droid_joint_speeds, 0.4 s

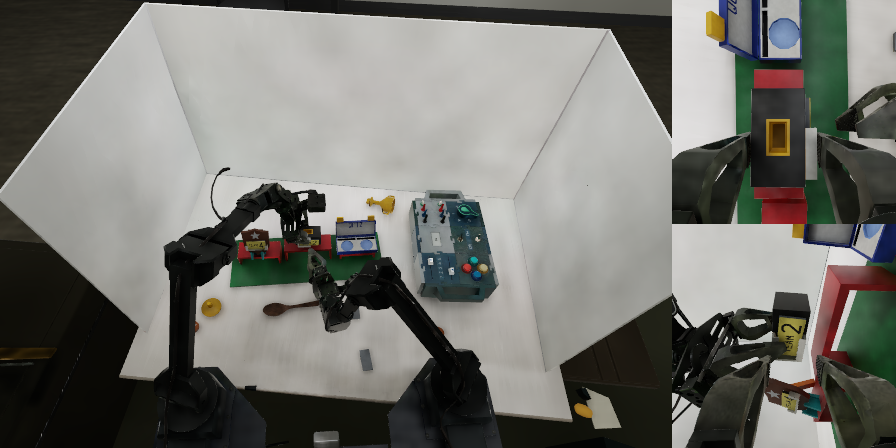R joints 54 45 33 40 -82 81, 387 26 107, 96 27 0, 0 -1 -100, 41. L joints -21 33 -8 -23 59 80, 454 42 125, -1 -35 -94, -100 0 1, 51. Camera -167 -8 1059, 57 -4 -82, -6 -100 1

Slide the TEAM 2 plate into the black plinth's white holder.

[0.04, -0.01, 0.05, 0.03, -0.03, 0.02, 0.37, 0.00, 0.00, 0.01, 0.00, -0.01, 0.01, 0.86]
